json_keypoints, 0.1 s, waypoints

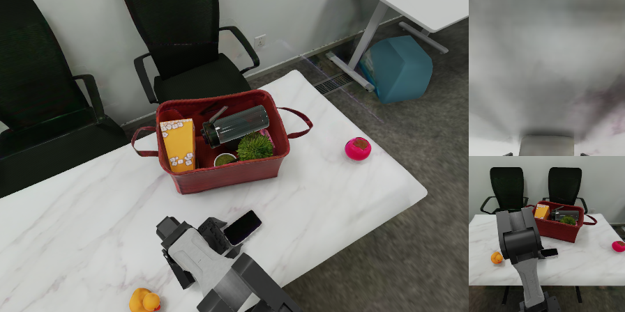R 277 -126 25, -12 -45 -88, 98 -22 -2, 74. Camera 158 5 775, 33 -39 -86, -76 -65 0
{"arm": {"points": [291.6, -71.4, 131.3, 231.2, -115.7, 26.4, 322.9, -136.2, 24.3]}}

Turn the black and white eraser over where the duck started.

{"arm": {"points": [289.0, -73.4, 126.1, 229.3, -116.7, 20.4, 320.9, -137.5, 19.0]}}
